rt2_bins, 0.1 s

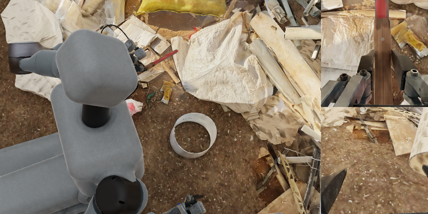R 301 -215 225, 81 10 -58, 13 -99 1, 101. L 282 522 141, 54 14 -83, 25 -97 0, 23. Camera -1 -509 1726, 16 45 -88, 94 -33 0

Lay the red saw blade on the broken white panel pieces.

0 128 128 128 128 128 128 0 129 140 126 130 128 133 255
